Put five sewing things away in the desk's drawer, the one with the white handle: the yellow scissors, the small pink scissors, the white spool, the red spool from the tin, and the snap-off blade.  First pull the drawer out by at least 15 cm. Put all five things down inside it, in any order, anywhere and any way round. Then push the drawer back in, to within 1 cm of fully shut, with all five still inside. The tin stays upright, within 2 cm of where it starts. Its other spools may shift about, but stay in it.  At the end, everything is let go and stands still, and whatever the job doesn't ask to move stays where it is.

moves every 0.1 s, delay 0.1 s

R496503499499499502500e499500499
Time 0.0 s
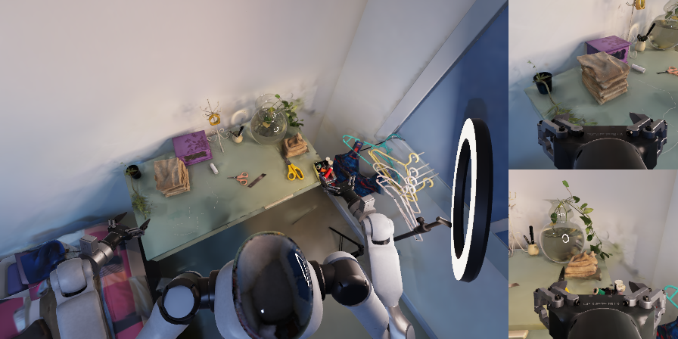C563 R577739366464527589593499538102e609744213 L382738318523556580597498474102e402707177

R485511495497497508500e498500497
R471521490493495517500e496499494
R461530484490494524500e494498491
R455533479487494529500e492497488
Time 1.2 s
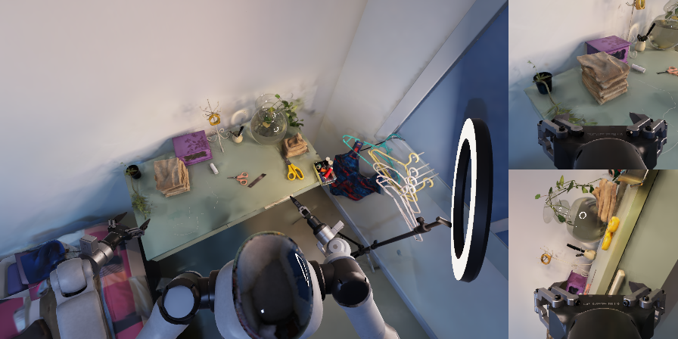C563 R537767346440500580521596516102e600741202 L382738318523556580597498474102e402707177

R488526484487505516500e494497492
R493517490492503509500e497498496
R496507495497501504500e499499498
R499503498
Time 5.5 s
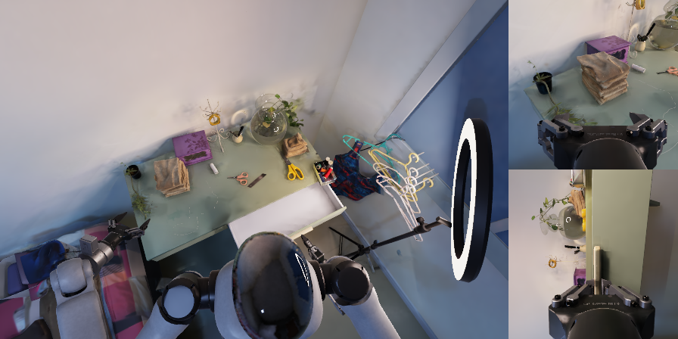C563 R549776305446501584501600500012e603709184 L382738318523556580597498474102e402707177

hold
hold
R500499499500499500530
R500499499500500500530
R500500500500500500525
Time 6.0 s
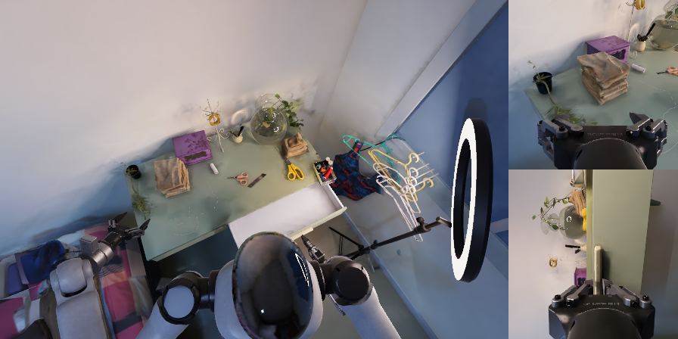C563 R549775305445500584501600500025e603708184 L382738318523556580597498474102e402707177

R500501500500500500508
hold
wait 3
R504500492
R509498483
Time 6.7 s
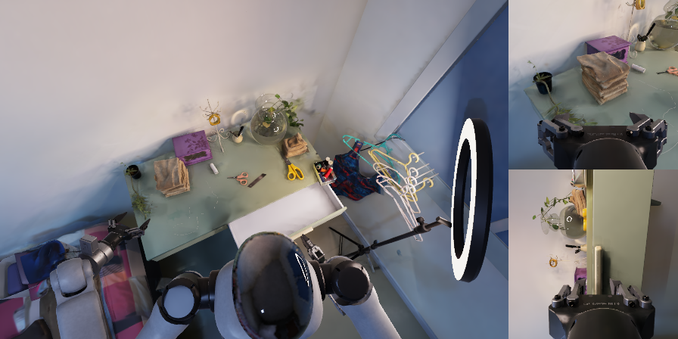C563 R549775304445500584500600500041e603707184 L382738318523556580597498474102e402707177

R509484484
R506470490
R487459507
R471459519
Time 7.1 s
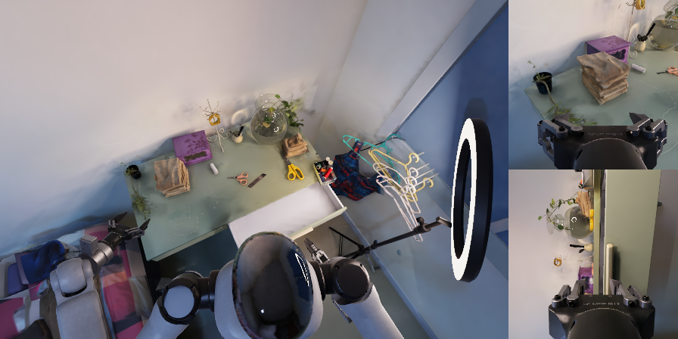C563 R551768300445501584501600499041e603699182 L382738318523556580597498474102e402707177

R463458527
R461461527
R476474517
R492487506
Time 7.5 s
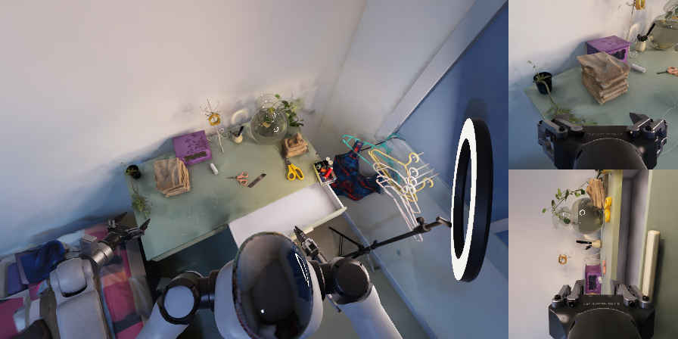C563 R538755309445501584501600499041e602697181 L382738318523556580597498474102e402707177

hold
hold
R499499502e499501499
R497499506e499507501
R493499511500500502500e501515503
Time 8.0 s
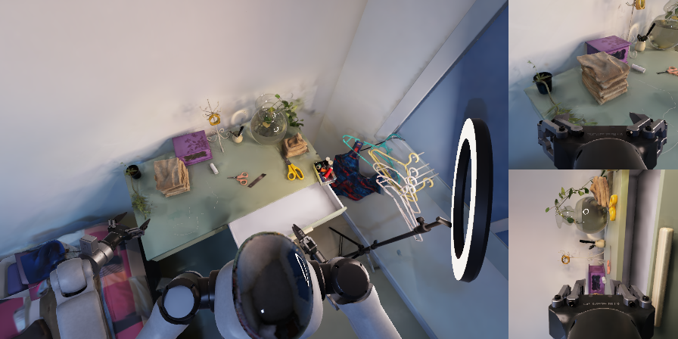C563 R537753310445501584501600500041e601698181 L382738318523556580597498474102e402707177

R488498516500499503500e503524506
R483498520501498504500e505532510
R479495524501497504500e505539515
R475495527501495504500e506544519
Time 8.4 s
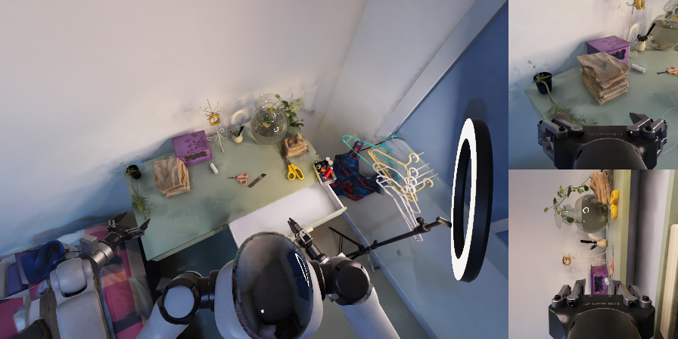C563 R532753318444499583497600500041e602709184 L382738318523556580597498474102e402707177

R470491529502494504500e506548525
R465489530502493504500e506551531
R461486529501491503500e506551537
R458483527502489502500e506550544
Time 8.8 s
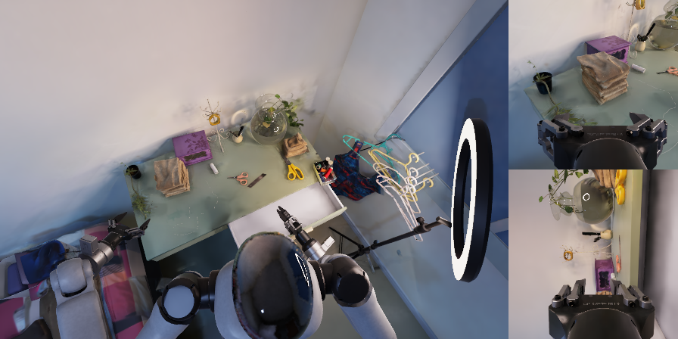C563 R520751330438495578492600500041e605728194 L382738318523556580597498474102e402707177

R455479524503488500500e506548550
R453478521504487498500e506545557
R452476517505486497500e505540562
R453477512505485495500e505534567
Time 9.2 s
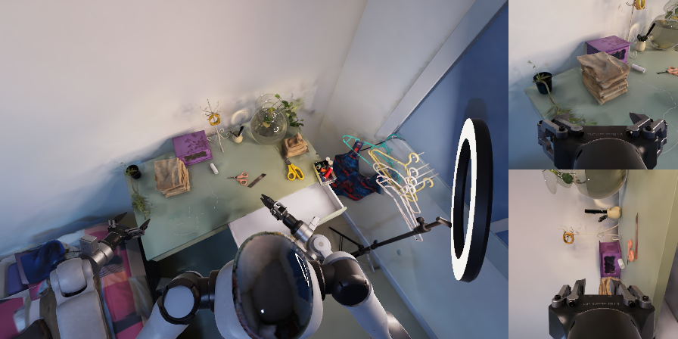C563 R502744340425494566493600501041e607746215 L382738318523556580597498474102e402707177

R455480508505485492500e505527569
R459482505507485489500e504520571
R463484502508486488500e504512572
R469487501508487486500e504504571
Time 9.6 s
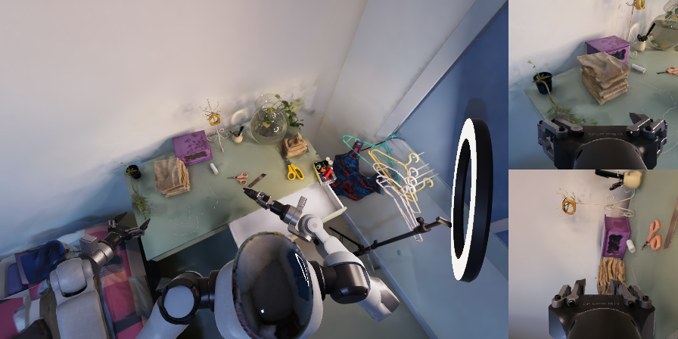C563 R484737344413501549505600507041e610756242 L382738318523556580597498474102e402707177

R474491500508488484500e504498569
R481494502509490484500e504491566
R487497503509491483500e505486561
R493500505509493483500e504482556
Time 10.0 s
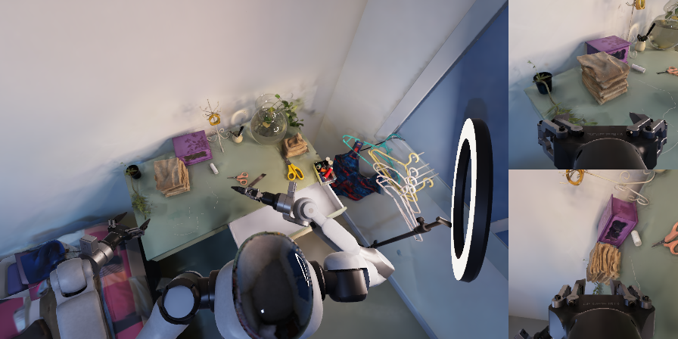C563 R474734344408518535526595518041e612755269 L382738318523556580597498474102e402707177

R497499507510494484500e504479550
R501501507509495484500e504477544
R505501510509497485500e503477538
R507501510508498487500e503478531
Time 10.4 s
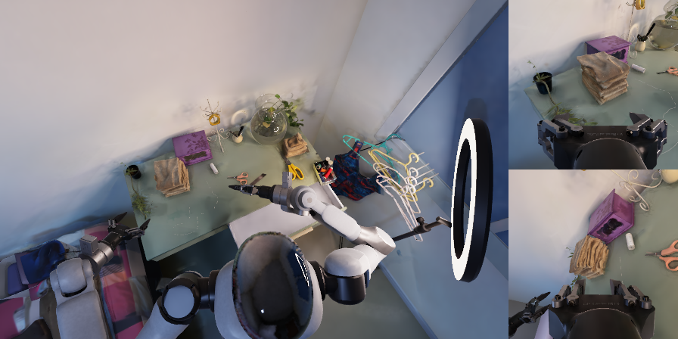C563 R474735347412536531545583532041e614748288 L382738318523556580597498474102e402707177

R507501510506499489500e503480525
R507500509505500491500e502483520
R506500507504500493500e502487514
R504501503503500496500e501492508
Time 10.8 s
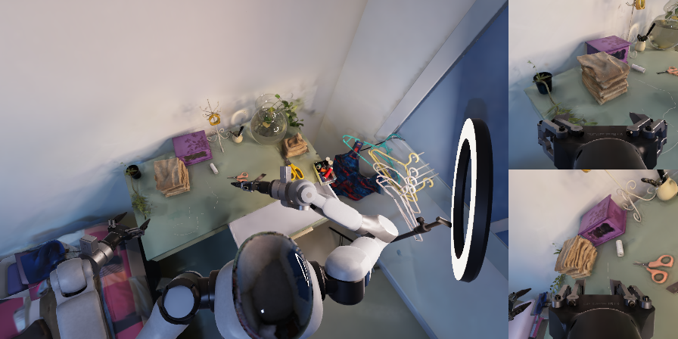C563 R476735350418546533557573538041e615741298 L382738318523556580597498474102e402707177

R502501501e501497503
hold
hold
hold
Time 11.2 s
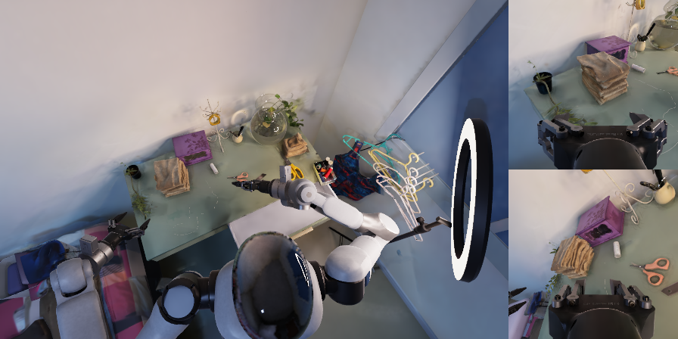C563 R477735351419548534558571540041e615739300 L382738318523556580597498474102e402707177

hold
R496503504499500499500e495499507
R485511514499499495500e482499521
R471521526500498491500e464496539
R458529532501496486500e450488553
R451535536503495480500e438476561
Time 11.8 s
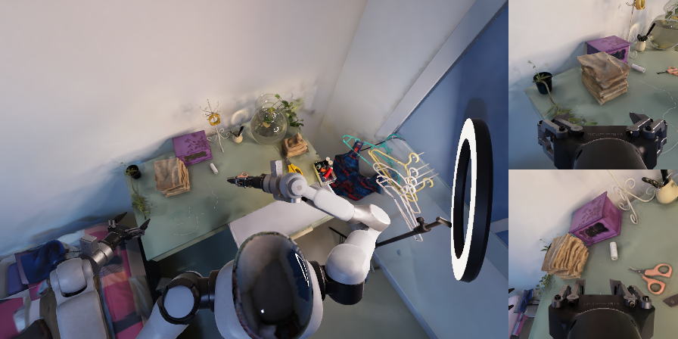C563 R469741358423555532564565541041e606737310 L382738318523556580597498474102e402707177

R451535538507495476500e431463561
R458530540511496474500e431454553
R469522540514498474500e437451542
R480512536513500479500e449456528
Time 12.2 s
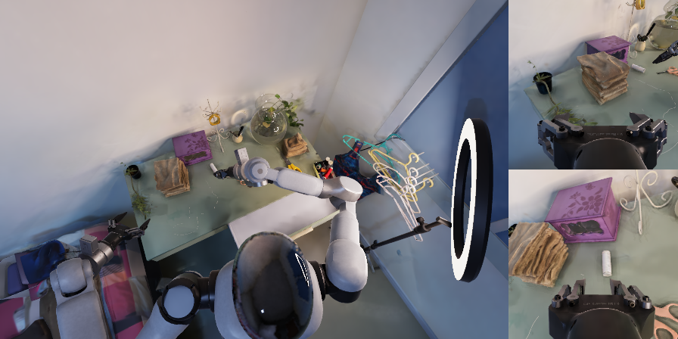C563 R452754373444575535579535550041e583724333 L382738318523556580597498474102e402707177

R490505525509500487500e469471515
R498501512504500494500e487487506
R500501504
hold
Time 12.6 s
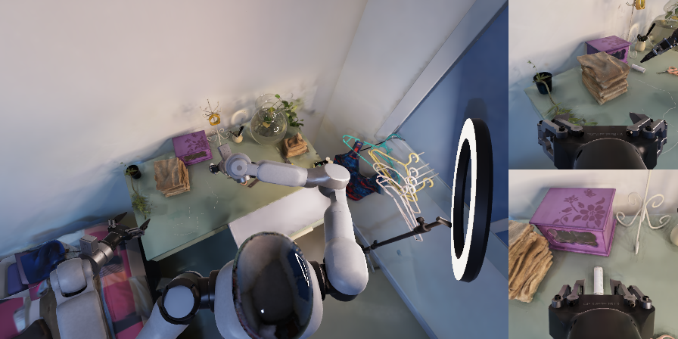C563 R449756381457579543583517553041e571713340 L382738318523556580597498474102e402707177

hold
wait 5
R497509502e498504499
R493527506e495511497
R493535505e495514496
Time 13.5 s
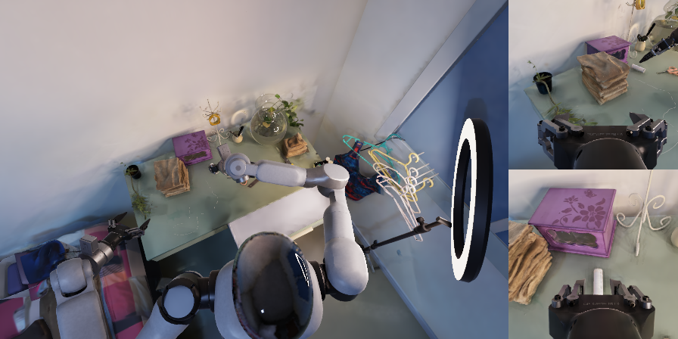C563 R448758383457579543583516553041e570713340 L382738318523556580597498474102e402707177

R498523501e497509497
R499506500
hold
hold
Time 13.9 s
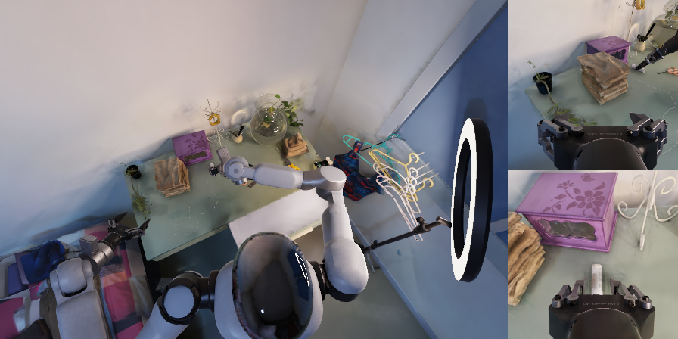C563 R447765383457580543583516553041e569716339 L382738318523556580597498474102e402707177

hold
R499499500500500501460
R499499500500500501460
R500500500500500500470
R501500500500500500482
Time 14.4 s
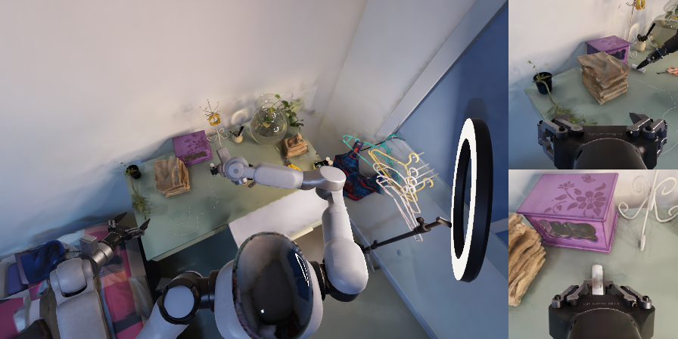C563 R446765384457579543583517553018e569716339 L382738318523556580597498474102e402707177

R501500500500500500482
R500500500500500500482
R503489497
R506478495
R507463486e509466510
R508457476e510456511
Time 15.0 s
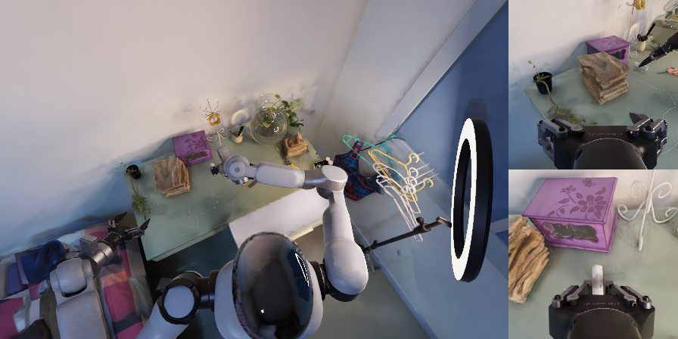C563 R448760381457580542583518552018e570714339 L382738318523556580597498474102e402707177

R505471485
R501491495
R502501500
hold
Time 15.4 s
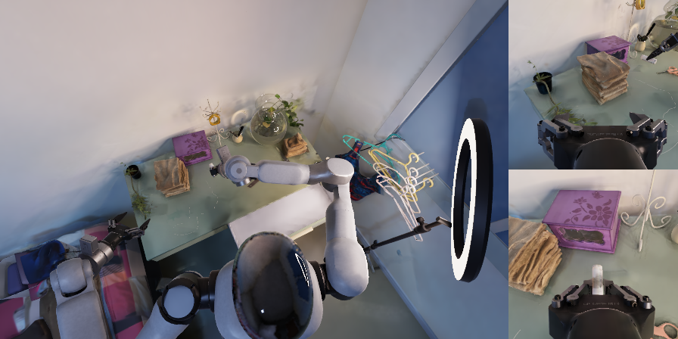C563 R449751376456579542583517553018e573704342 L382738318523556580597498474102e402707177

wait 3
R504501497500498500490e506496500
R513502485500494499490e521485500
R528504468498488499490e539472497
R543508448496483498490e556461492
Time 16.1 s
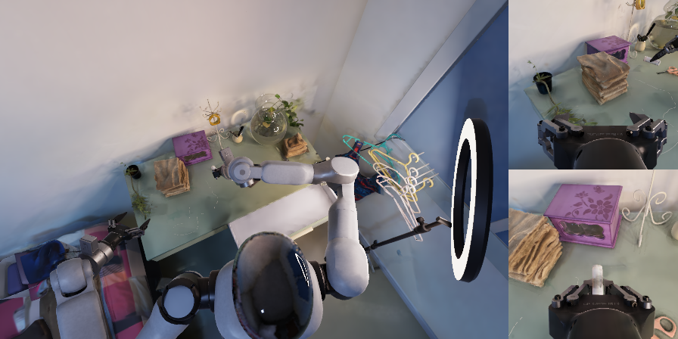C563 R451752373456580541581517556018e576702342 L382738318523556580597498474102e402707177

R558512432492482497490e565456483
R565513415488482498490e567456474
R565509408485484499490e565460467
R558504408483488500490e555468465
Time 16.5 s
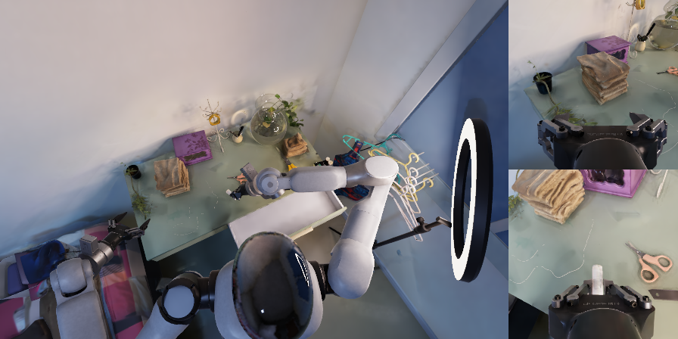C563 R474756341448584514564527572016e602684333 L382738318523556580597498474102e402707177

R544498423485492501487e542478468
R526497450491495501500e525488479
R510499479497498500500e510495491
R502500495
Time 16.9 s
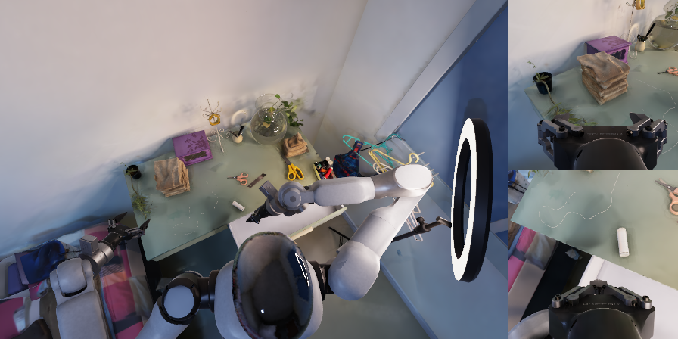C563 R488756314446584494556540573000e617675322 L382738318523556580597498474102e402707177

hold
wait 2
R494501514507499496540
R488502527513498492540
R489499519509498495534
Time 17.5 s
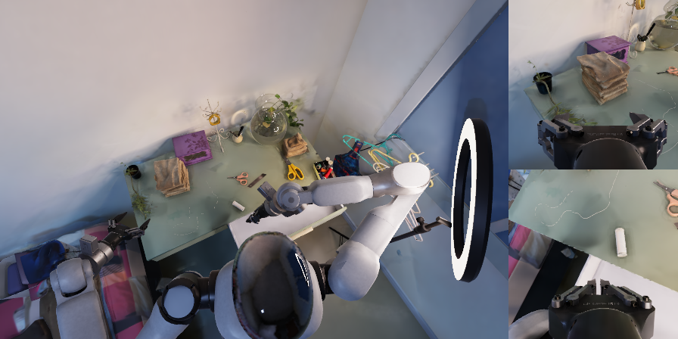C563 R487757317450587499557533575017e614673324 L382738318523556580597498474102e402707177

R489499518509499496514e472472511
R490501522511500494500e466467511
R491501521511499493500
R494500512506499496500
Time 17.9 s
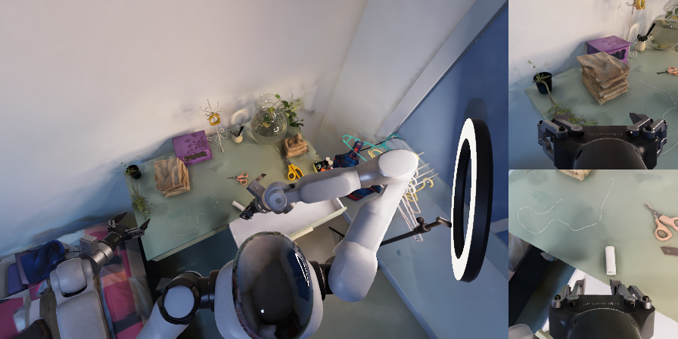C563 R483757325458590511558517580041e602663330 L382738318523556580597498474102e402707177

R495500510504499497500
R495501511505500497500e481482502
R494501511505500497500e479480501
R496500508504499497500
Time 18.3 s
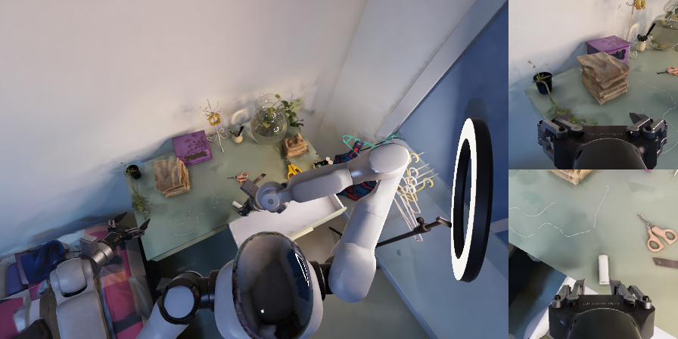C563 R481757330462591517558509581041e594658332 L382738318523556580597498474102e402707177

R496500508504500498500
R497501508504500498500
R497501507503499498500
R496500508503499498500e485486499
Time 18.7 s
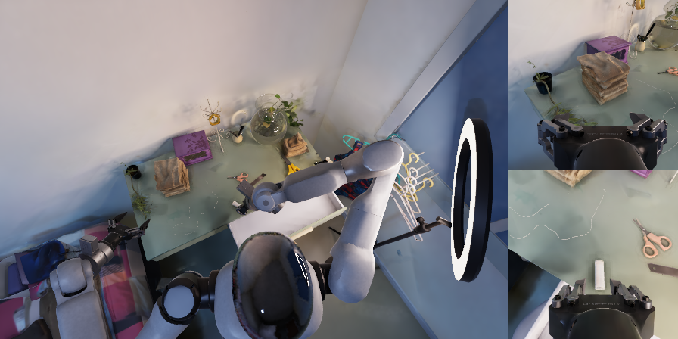C563 R480757333465591522558503582041e589654333 L382738318523556580597498474102e402707177

R497500505e487486498
R499500502
hold
hold
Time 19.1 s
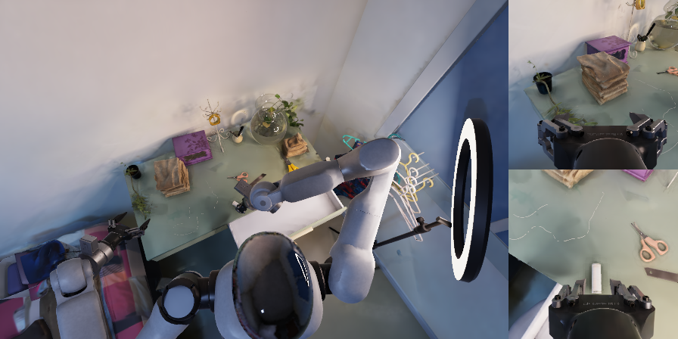C563 R479757334467591524557500582041e586651332 L382738318523556580597498474102e402707177

hold
R497509502e494505504
R494527504500498500500e488517511
R494534502500497499500e487521513
R498521498e492513507
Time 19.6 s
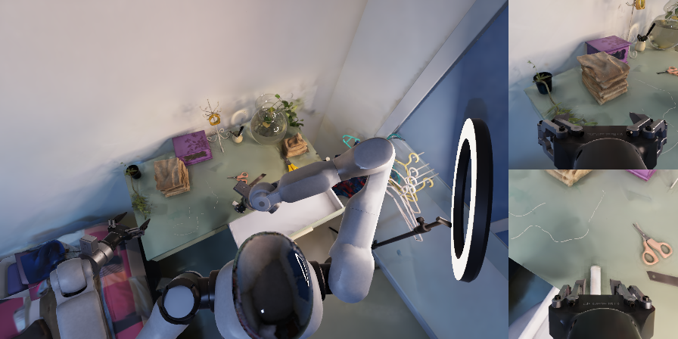C563 R478763336466591524556499583041e584654334 L382738318523556580597498474102e402707177

R499506498
hold
hold
hold
R499500499500499500460
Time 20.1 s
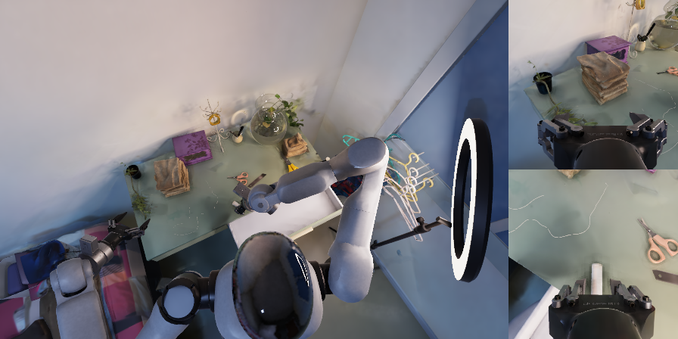C563 R478766336467591523555499583041e582656336 L382738318523556580597498474102e402707177

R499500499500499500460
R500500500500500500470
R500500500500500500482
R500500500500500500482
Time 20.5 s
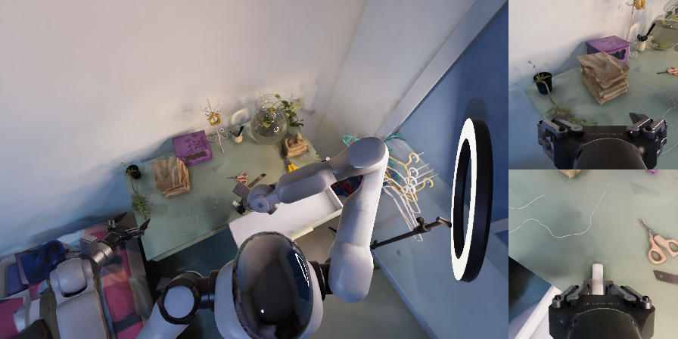C563 R477766336466591523555499584018e583656336 L382738318523556580597498474102e402707177

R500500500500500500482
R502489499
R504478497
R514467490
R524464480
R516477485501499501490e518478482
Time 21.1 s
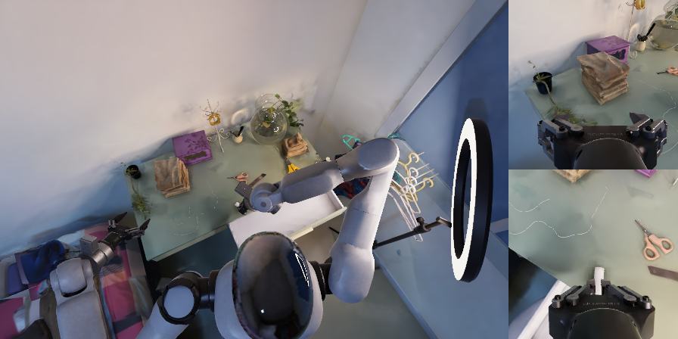C563 R481758332467592523555500583005e587651332 L382738318523556580597498474102e402707177

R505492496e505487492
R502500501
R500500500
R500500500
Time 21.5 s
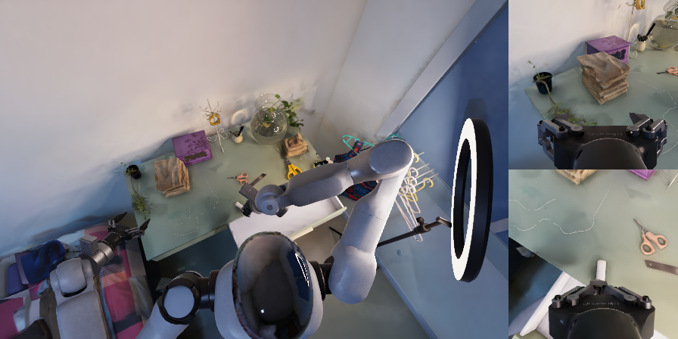C563 R484754330466591523555499584000e591647328 L382738318523556580597498474102e402707177

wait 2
R500502502500501500540
R499505503500501500540
R499507504500502500534
R499507504500502500514
R499507504500502499500e492497501
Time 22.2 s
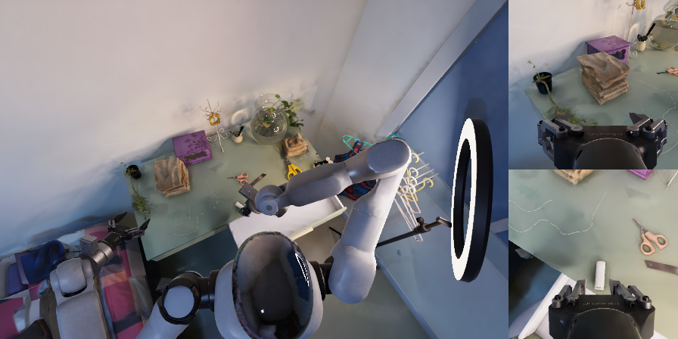C563 R483755331466591524556500583040e589647329 L382738318523556580597498474102e402707177

R499507505e491496501
R498506505500501500500
R498506505500502500500
R499507504
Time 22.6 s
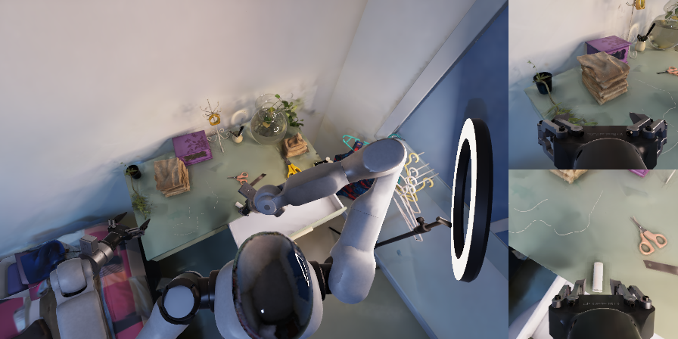C563 R483758332466591524558499582041e587647330 L382738318523556580597498474102e402707177

R499507503
R499507503
R499507501
R498507501
